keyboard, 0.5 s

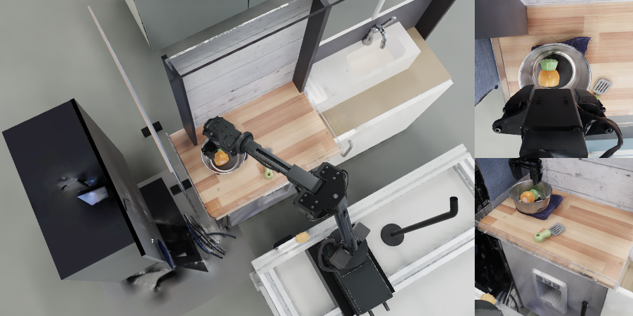R -41 1047 331, 1 100 2, 90 -2 43, 51. Camera 1152, 0 96 28, 100 0 0

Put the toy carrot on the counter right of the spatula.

> a1 f3 s1
